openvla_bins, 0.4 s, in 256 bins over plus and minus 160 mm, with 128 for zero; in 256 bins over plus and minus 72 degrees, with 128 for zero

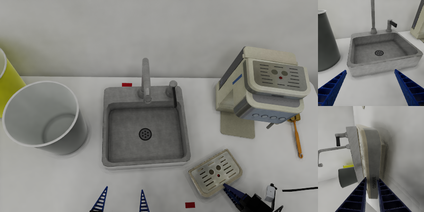R 238 289 759, -64 -55 54, 7 66 75, 23. L -103 254 631, 5 -77 63, 99 13 8, 103. Camera 827, 9 -41 -91

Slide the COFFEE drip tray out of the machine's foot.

128 129 131 126 129 128 95 128 128 128 128 128 128 177
